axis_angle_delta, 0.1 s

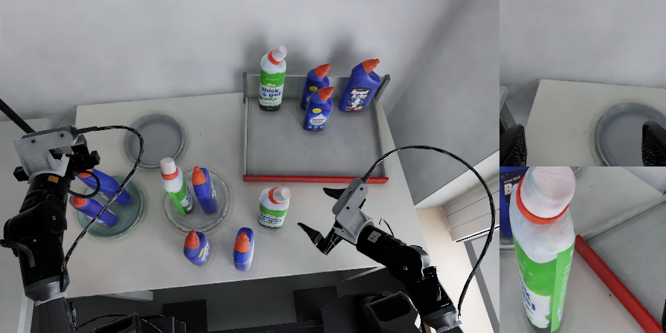R 218 -150 226, 61 58 -55, 73 -67 10, 93. L 355 353 346, 87 14 -47, 16 -99 0, 65. Camera 18 12 974, 39 -3 -92, -8 -100 0

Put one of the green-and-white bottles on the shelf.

right position: -1.5 1.5 -1.4; rotation: 0.27 0.80 0.54 7.4; gripper: 9.4
left position: 0.0 0.0 0.0; gripper: 6.6
